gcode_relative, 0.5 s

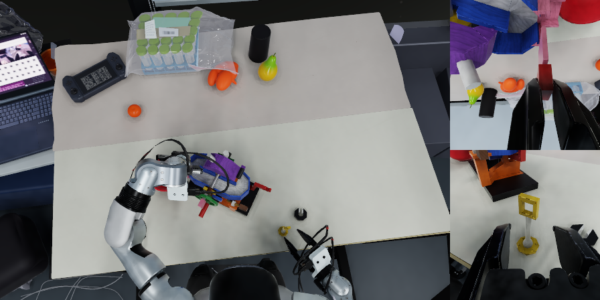R 174 -152 59, 79 56 -26, 58 -82 -1, 37. L 363 142 180, 50 -3 -87, 7 100 1, 9. Camera 64 33 1021, 36 0 -93, -1 -100 -1

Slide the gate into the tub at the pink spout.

T2 G91 G1 X0.4 Y0.6 Z-5.4 A-0.4 B-0.4 C0.7 S0.0
